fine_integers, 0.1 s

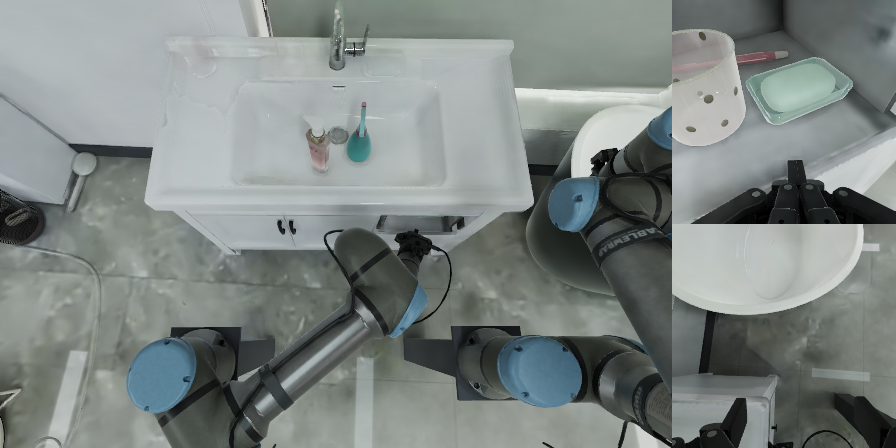R 338 -539 161, 1 -29 -96, -100 -4 0, 88. L 410 -267 -365, 71 -33 -62, -43 -91 -1, 0. Camera 62 37 884, 29 -1 -96, 0 -100 1
33796,-53936,16059,21041,-20179,3126,8760,40987,-26711,-36458,26036,-5846,12706,21

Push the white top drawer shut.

33802,-53928,16065,21042,-20165,3127,8760,41591,-26621,-36523,26040,-5859,12726,13
